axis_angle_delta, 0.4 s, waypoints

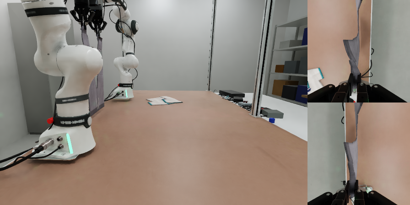R -102 -137 546, 0 0 -100, 100 2 0, 12. L -107 104 546, 0 0 -100, -100 -1 0, 11. Camera 331 -1159 340, -4 98 -21, 100 4 0

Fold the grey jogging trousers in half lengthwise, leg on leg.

right position: 0.0 0.0 0.0; rotation: 0.99 0.06 0.14 0.1; gripper: 0.0
left position: 0.0 0.1 0.0; rotation: -0.14 0.30 0.94 0.1; gripper: 0.0
